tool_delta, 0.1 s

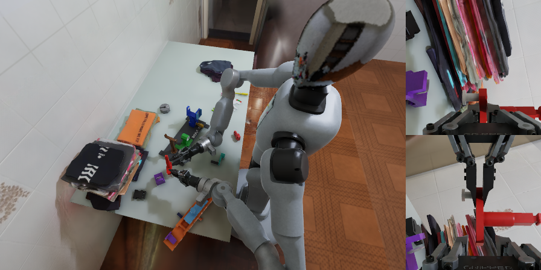R -168 899 442, -81 -13 -58, -7 -95 30, 34. L -165 885 389, -86 22 47, -8 -95 30, 10. Camera 1041, 0 82 57, 100 0 0

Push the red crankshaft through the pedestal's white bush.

R499499506500500500495 L500500500500500500490
